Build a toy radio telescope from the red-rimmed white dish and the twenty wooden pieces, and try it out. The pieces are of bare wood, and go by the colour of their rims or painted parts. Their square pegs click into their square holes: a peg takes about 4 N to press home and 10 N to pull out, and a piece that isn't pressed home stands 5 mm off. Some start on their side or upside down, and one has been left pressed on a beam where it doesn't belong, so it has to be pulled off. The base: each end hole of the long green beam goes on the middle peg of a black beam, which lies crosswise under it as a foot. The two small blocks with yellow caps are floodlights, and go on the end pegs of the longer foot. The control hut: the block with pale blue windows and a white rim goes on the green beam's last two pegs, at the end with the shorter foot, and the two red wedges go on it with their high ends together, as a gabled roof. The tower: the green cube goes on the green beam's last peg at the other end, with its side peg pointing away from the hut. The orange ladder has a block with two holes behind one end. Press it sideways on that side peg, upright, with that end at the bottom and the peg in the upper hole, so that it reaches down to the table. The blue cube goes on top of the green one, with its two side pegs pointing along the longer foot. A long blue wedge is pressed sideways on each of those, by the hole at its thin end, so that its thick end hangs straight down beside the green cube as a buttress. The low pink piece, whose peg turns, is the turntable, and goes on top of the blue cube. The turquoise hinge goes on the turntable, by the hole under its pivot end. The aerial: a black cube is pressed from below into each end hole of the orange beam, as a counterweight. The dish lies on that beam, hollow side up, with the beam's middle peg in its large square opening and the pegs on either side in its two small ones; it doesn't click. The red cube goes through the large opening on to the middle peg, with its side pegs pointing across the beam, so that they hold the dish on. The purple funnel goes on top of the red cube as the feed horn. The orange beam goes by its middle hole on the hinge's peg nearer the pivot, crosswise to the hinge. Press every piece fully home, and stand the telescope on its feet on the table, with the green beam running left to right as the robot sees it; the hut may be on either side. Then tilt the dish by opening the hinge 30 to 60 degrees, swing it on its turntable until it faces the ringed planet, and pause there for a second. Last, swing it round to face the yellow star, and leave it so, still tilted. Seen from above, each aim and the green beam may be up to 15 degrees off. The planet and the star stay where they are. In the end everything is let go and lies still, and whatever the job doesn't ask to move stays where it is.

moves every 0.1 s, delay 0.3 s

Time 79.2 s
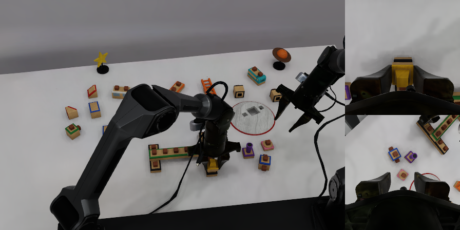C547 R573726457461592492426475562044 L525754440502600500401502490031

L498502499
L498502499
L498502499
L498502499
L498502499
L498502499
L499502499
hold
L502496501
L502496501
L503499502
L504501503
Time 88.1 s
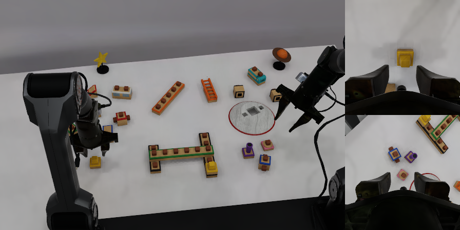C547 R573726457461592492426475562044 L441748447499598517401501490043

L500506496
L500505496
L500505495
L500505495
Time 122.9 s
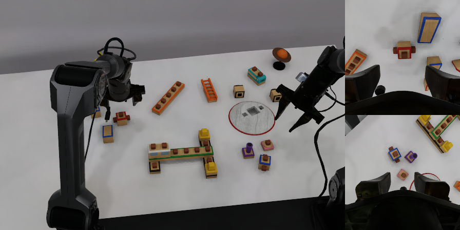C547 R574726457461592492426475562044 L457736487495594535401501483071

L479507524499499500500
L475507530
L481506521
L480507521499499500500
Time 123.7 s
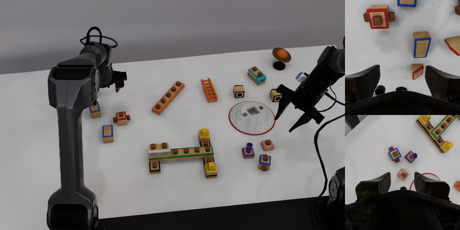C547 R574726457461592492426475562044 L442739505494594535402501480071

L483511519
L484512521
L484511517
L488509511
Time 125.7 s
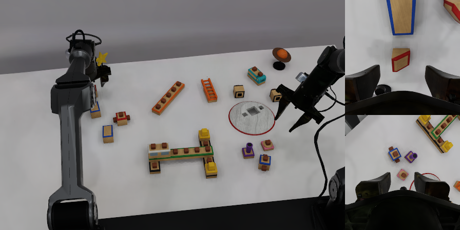C547 R574726457461592492426475562044 L428750520493594534403501477071

L500513502
L500513502
L500512503
L500509505
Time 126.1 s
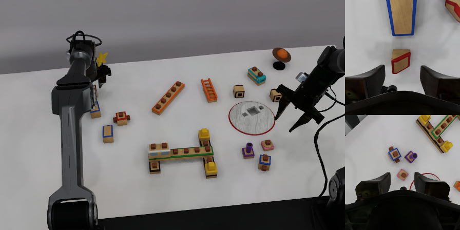C547 R574726457461592492426475562044 L428752520493594533403500477055

L499508506
L499507506
L499506506
L499506506
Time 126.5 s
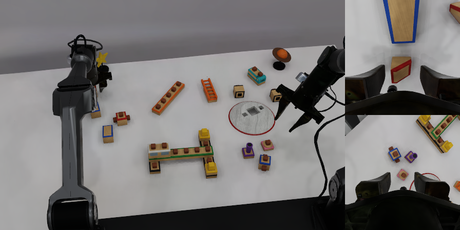C547 R574726457461592492426475562044 L428757520493595531403500477055

L499503506
L499500505
L499499505
L499498505
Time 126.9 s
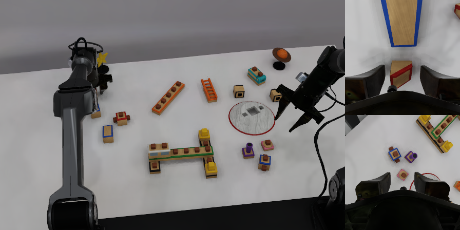C547 R574726457461592492426475562044 L428759520493595531403500477055

L499498505
L499498505
L499498504
L500499502
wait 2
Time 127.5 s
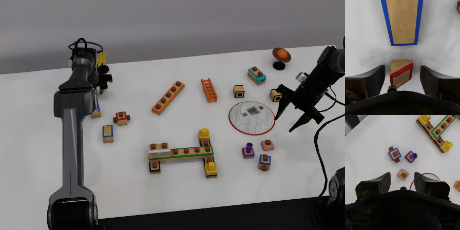C547 R574726457461592492426475562044 L428759521493594533403501477055

hold
hold
L500501499499500500460
L500500499499500500460
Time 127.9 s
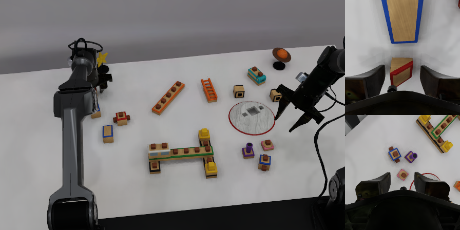C547 R574726457461592492426475562044 L428759522493594534403501477055

L500500499499500500460
L500501498499500500470
L500501498499500500470
L500501498499500500470
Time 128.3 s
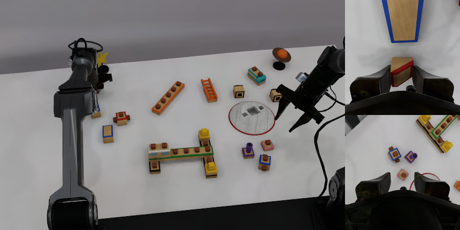C547 R574726457461592492426475562044 L428759522493594534403501477031

L500487498
L500472499
L512467493500494500490
L524465490502489500490
L527474490502488500490
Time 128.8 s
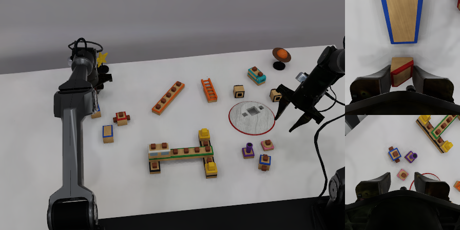C547 R574726457461592492426475562044 L428758521493595532403500476031

L533488489502486500490
L535496486502484500490
L530499487502485499490
L531502488503485499490
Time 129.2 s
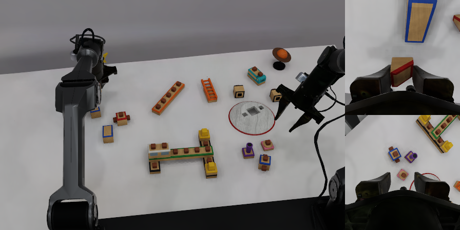C547 R574726457461592492426475562044 L435749517489595530406500465031

L528503490503486500490
L526504490503486500490
L520503493503490500490
L512506497503494500490
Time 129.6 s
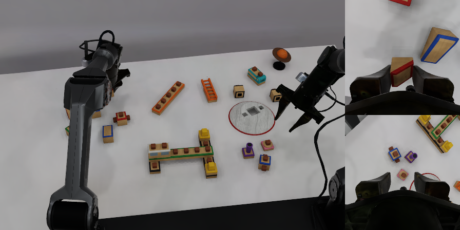C547 R574726457461592492426475562044 L445751512484595527414500449031

L505508500502497500490
L502509502
L502511502
L502512501
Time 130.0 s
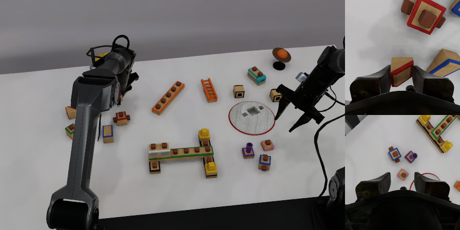C547 R574726457461592492426475562044 L450753510481594527419500441031

L503511501
L503510501
L503511501
L503509501
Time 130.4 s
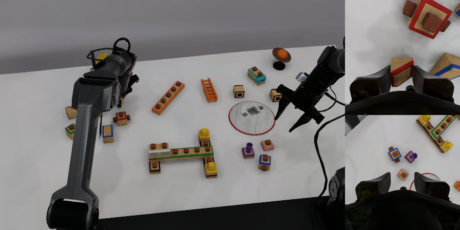C547 R574726457461592492426475562044 L450756510481594527419500441031

L503506501
L503504501
L503502501
L503502501
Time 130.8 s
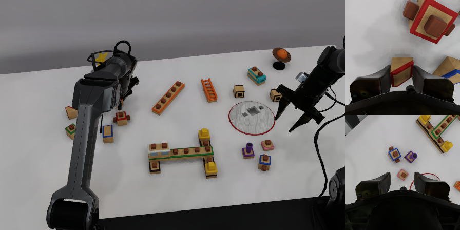C547 R574726457461592492426475562044 L450758510481594527419500441031

L503502501
L502501501
hold
hold
